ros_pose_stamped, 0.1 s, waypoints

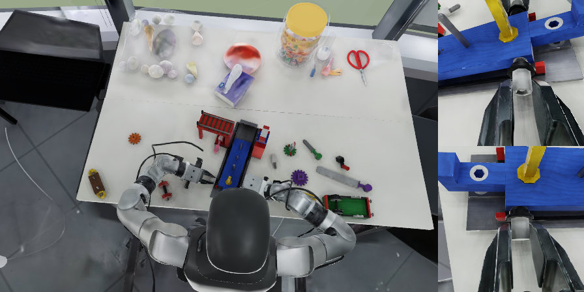R 214 -36 26, 18 68 -71, 97 -24 1, 15. L 240 72 25, -7 -87 -48, -93 23 -29, 15. Camera -41 37 993, 39 2 -92, 9 -100 2
right_pose: {position: {x: 0.2141, y: -0.0360, z: 0.0264}, orientation: {x: -0.726, y: -0.572, z: -0.304, w: 0.231}}
right_gripper: {position: 0.0146}
left_pose: {position: {x: 0.2403, y: 0.0722, z: 0.0253}, orientation: {x: 0.470, y: -0.720, z: 0.403, w: 0.313}}
left_gripper: {position: 0.0147}

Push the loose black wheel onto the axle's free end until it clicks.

right_pose: {position: {x: 0.2122, y: -0.0349, z: 0.0226}, orientation: {x: -0.729, y: -0.569, z: -0.299, w: 0.233}}
right_gripper: {position: 0.0013}
left_pose: {position: {x: 0.2377, y: 0.0711, z: 0.0216}, orientation: {x: 0.463, y: -0.722, z: 0.404, w: 0.317}}
left_gripper: {position: 0.0000}
